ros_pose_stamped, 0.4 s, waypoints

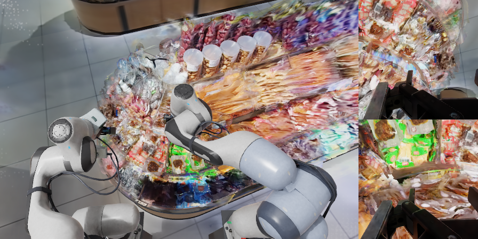R 420 21 1222, 18 5 -98, 8 99 7, 76. L 353 361 1298, 49 1 -87, 0 100 1, 88. Camera -111 35 2120, 53 -2 -85, -2 -100 1
right_pose: {position: {x: 0.4202, y: 0.0215, z: 1.2225}, orientation: {x: 0.044, y: 0.995, z: 0.030, w: 0.088}}
right_gripper: {position: 0.0759}
left_pose: {position: {x: 0.3529, y: 0.3614, z: 1.2981}, orientation: {x: 0.000, y: 0.968, z: 0.004, w: 0.251}}
left_gripper: {position: 0.0879}

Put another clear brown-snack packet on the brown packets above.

right_pose: {position: {x: 0.3467, y: 0.0172, z: 1.2109}, orientation: {x: 0.017, y: 0.996, z: 0.044, w: 0.075}}
right_gripper: {position: 0.0764}
left_pose: {position: {x: 0.3529, y: 0.3615, z: 1.2982}, orientation: {x: 0.000, y: 0.968, z: 0.004, w: 0.251}}
